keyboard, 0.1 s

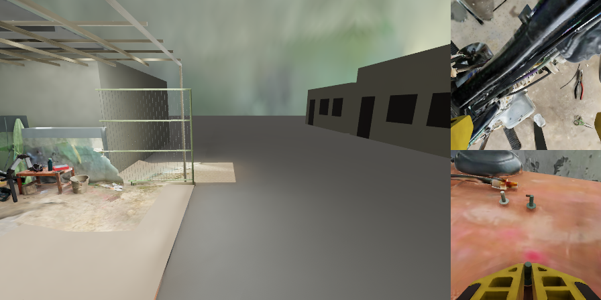R -3314 1157 3568, -27 30 91, 95 -7 30, 5. L -3995 868 2676, -38 90 21, 46 -1 89, 94. Camera 1173, 0 22 98, 100 0 0

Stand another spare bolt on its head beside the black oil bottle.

R> d2 f2 w2 k1 e1 x5
